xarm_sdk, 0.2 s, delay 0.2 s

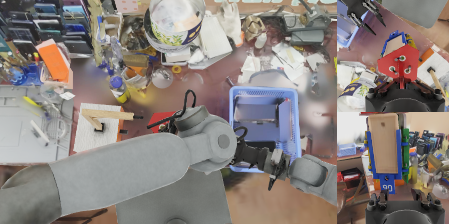R 313 -133 213, 48 80 -36, 85 -52 -2, 53. L 344 -26 431, 32 11 -94, -40 92 -3, 10. Camera 177 11 1228, 24 -4 -97, -18 -98 0
right.set_servo_cartesian([313.4, -133.0, 212.7, -176.6, -69.0, 55.4])
right.set_gripper_position(503)
left.set_servo_cartesian([343.7, -26.0, 430.7, -178.2, 19.6, -155.8])
left.set_gripper_position(94)

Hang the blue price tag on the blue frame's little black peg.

right.set_servo_cartesian([379.9, -146.6, 230.1, -179.5, -69.2, 62.3])
right.set_gripper_position(516)
left.set_servo_cartesian([353.3, -27.7, 404.0, -178.6, 20.2, -166.9])
left.set_gripper_position(0)
